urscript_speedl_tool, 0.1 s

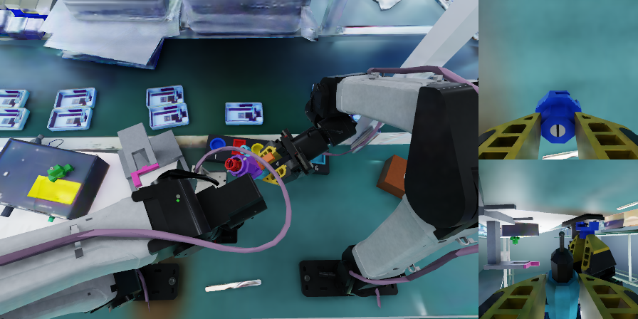R 55 474 186, -82 43 -38, 42 -1 -91, 26. L -47 510 85, 8 98 17, 100 -8 -1, 27. Camera 590, 0 91 41, 100 0 0

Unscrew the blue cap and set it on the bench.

speedl(in_tool([0.000, 0.000, 0.000, 0.00, 0.00, 0.00]), a=5) # right
rq_move(241) # right
speedl(in_tool([-0.012, 0.005, 0.049, 0.02, 0.02, 0.03]), a=5) # left
rq_move(255) # left
